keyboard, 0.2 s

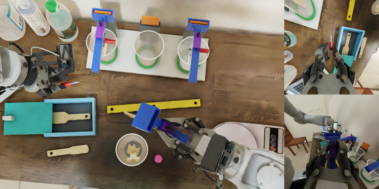R 42 746 58, -89 -17 42, 43 0 90, 19. L -216 936 182, 47 88 -2, 19 -12 -97, 9. Camera 1007, 0 99 16, 100 0 0

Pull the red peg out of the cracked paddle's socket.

R> x19 L> a11 f14 w12 i4 e3 j3 x9
